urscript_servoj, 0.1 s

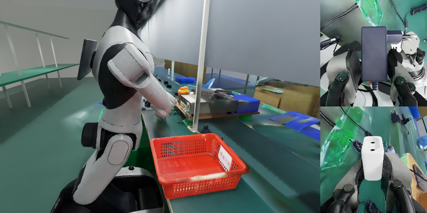R joints -41 -110 -15 -45 -94 10 -7, 256 391 80, 14 97 -19, 60 7 80, 22. L joints 157 -45 -156 -118 -22 36 -63, 193 501 176, 32 -21 -92, 79 -47 38, 30. Camera -16 -842 520, 21 92 -33, 98 -22 0
servoj([-0.7228, -1.9231, -0.2550, -0.7870, -1.6361, 0.1805, -0.1252]) # right
rq_move(208) # right
servoj([2.7472, -0.7829, -2.7215, -2.0582, -0.3803, 0.6238, -1.0940]) # left
rq_move(191) # left

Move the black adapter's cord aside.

servoj([-0.7995, -1.8979, -0.1208, -0.8356, -1.4430, 0.0725, -0.0992]) # right
rq_move(255) # right
servoj([2.7032, -0.9345, -2.7209, -2.1849, -0.2467, 0.5275, -0.9588]) # left
rq_move(255) # left
